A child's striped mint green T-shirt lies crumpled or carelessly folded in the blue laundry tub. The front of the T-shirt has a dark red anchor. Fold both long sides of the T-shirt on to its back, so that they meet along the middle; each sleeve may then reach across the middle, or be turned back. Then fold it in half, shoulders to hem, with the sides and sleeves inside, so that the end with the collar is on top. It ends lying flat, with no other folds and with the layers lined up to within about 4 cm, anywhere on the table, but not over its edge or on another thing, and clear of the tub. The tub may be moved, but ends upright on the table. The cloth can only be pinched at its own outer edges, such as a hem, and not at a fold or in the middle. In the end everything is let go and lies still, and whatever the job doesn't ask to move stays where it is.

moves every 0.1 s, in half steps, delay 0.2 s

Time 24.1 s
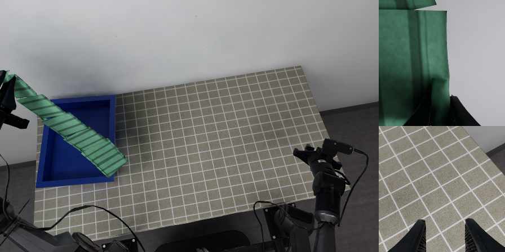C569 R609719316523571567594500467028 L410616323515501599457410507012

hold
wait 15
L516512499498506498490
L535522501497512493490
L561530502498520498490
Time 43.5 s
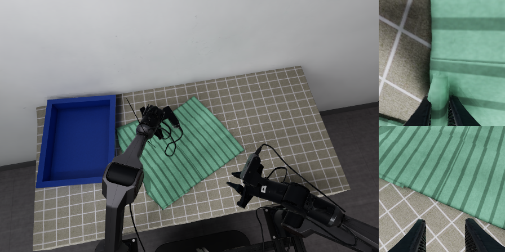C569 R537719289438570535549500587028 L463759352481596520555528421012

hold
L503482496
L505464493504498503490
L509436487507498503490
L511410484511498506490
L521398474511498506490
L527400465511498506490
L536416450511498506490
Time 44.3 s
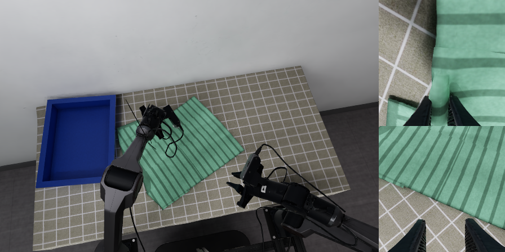C569 R537719289438570535549500587028 L464749350478594525554533422012

L540428441513498507490
L545448433513498509490
L550462430513498509490
L534474452509496506490
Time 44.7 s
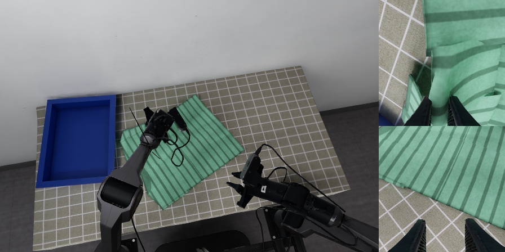C569 R537719289438570535549500587028 L471739341475592530552539424012

L534488452507496503490
L534496450509496504490
L526498458508496502490
L529506467508498502490
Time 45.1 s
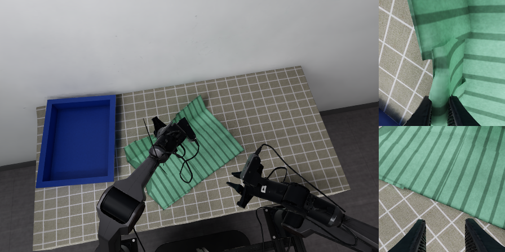C569 R537719289438570535549500587028 L477738332470590533551544426012

L525512476508500500490
L520514479508500500490
L520512483508500500490
L516502491508498500490
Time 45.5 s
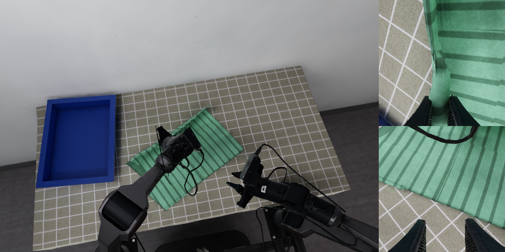C569 R537719289438570535549500587028 L480742326468588534549546426012

L511500496506498499490
L509500498
L509504496
L509508496
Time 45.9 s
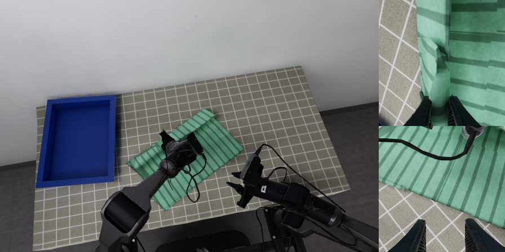C569 R537719289438570535549500587028 L482744324468588536549548428012

L509510496504500501490
L509510496
L507508497
L506504499
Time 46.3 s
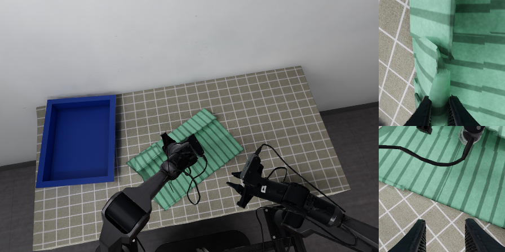C569 R537719289438570535549500587028 L483746323468587537549549428012

hold
hold
hold
hold
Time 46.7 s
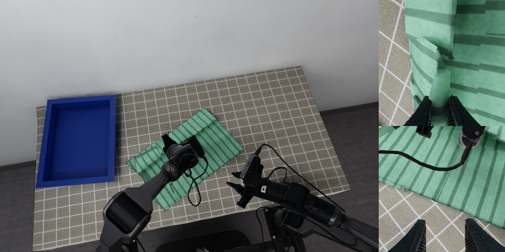C569 R537719289438570535549500587028 L483746323468587538549549428012

hold
hold
hold
hold
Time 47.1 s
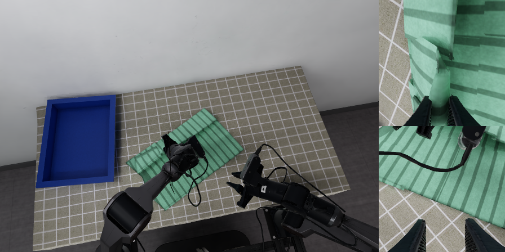C569 R537719289438570535549500587028 L484746323468587538549549428012

hold
hold
L500498502500500498517
L500498502500500498517
L500498502500500500513
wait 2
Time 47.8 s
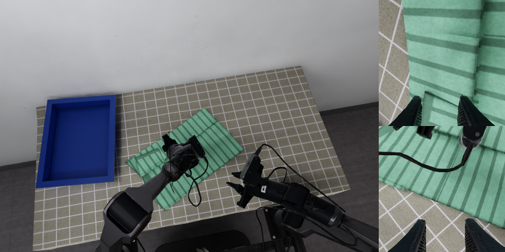C569 R537719289438570535549500587028 L484746323468587538549550428027

hold
hold
R506500509500506500500 L503492496
R515500519500512500500 L505486493
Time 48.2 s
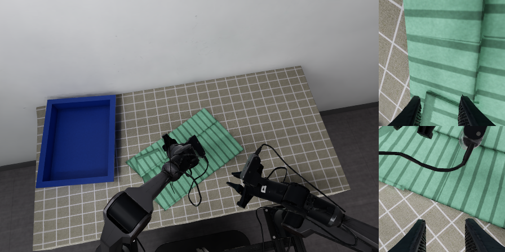C569 R537719289438570535549500587028 L484746323468587538549550429027

R530500543500526500500 L511462484
R545500562500536500500 L515442476
R558502570500544500500 L519440463491500492500
R564502571500544498500 L521452453484500487500
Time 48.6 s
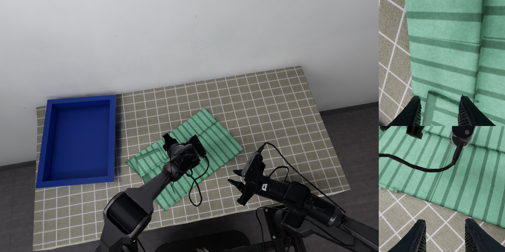C569 R540719294442570541558501581028 L485743322467586539548550428027

R553502555500536498500 L524488439471500480500
R543502541500526498500 L528516428464500477500
R526500523500516500500 L535530423461500470500
R514500513502508500500 L538534422459500468500
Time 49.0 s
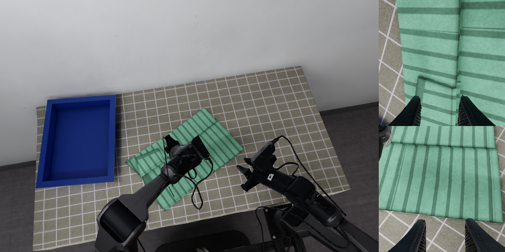C569 R548719303452570552574501568028 L490739315476593528552537423027

R505500505 L541530424462500464500
L545524427464500463500
R504504501 L551516435469498459500
R504504501 L552508443473498462500
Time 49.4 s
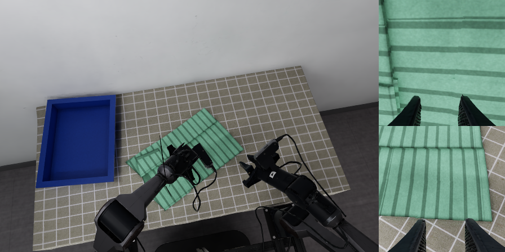C569 R550719305453570554575500566028 L495745303492599507557510418027

R504504501 L541502457479498470500
R502504500 L533506468484498477500
R502504498 L527510475490498480500
R500504498 L523512478491498482500
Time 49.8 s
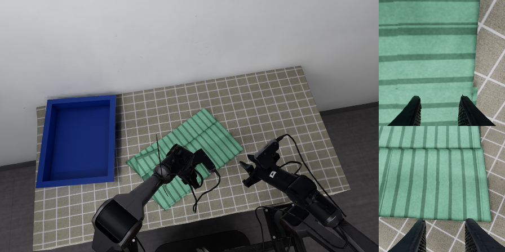C569 R550719305453570554576500565028 L502747296508599493558490419027

R500504498 L520514481492498486500
L515510487494498491500
L510514490495498493500
L508518489497498495500
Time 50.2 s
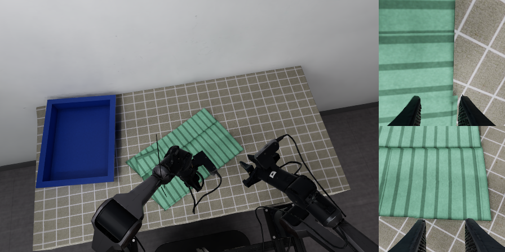C569 R550719305453570554576500565028 L505748293516598490557483420027

L506524489
L506524489
L504520491
L503512493
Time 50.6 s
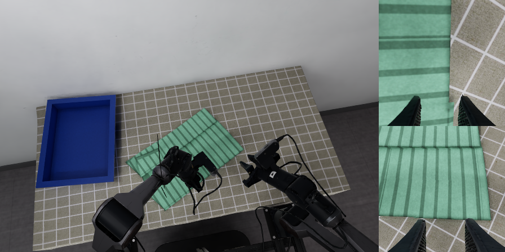C569 R550719305454570554576500565028 L506750293517598490558482420027

L504508491
L502506490
L502506490
L504506491
L503506493
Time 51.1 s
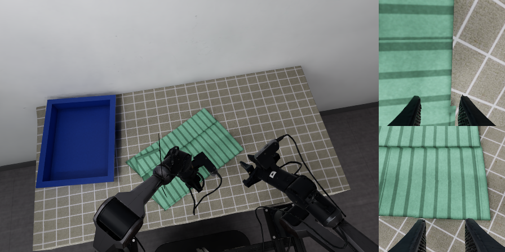C569 R550719305454570554576500565028 L506751293517598490558482421027

L501504494
L500502498
L500502500
L500500500
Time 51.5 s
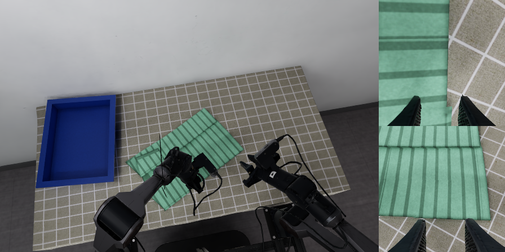C569 R550719305454570554576500565028 L506752292518598489558481421027

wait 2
L502504498
L503508496498500498500
L505514495
L505516495
L505514497
L502514498
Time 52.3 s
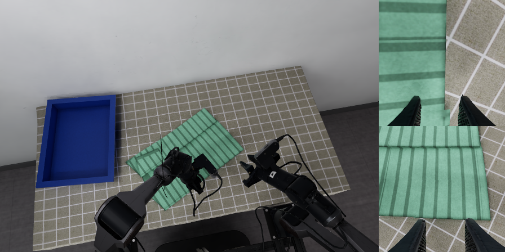C569 R550719305454570554576500565028 L507753291519598489558480421027

L502514498
L502512498
L503512496
L503514496
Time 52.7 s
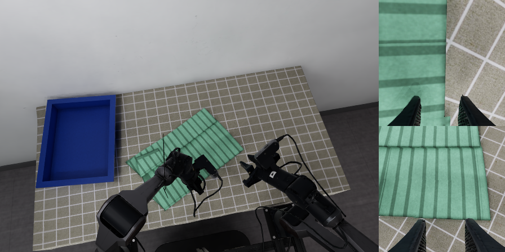C569 R550719305454570554576500565028 L508755291519598489558480421027

L502512498
L502514498
L502516498
L500512498
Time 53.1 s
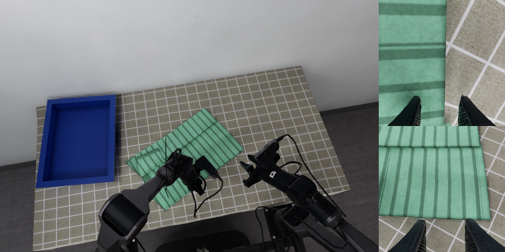C569 R550719305454570554576500565028 L508757291519598489558480421027

L503514496
L503514496
L502512498
L500516498
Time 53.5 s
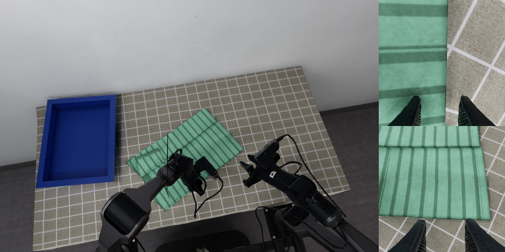C569 R550719305454570554576500565028 L509759291519598489558480421027

L500500500
hold
hold
hold
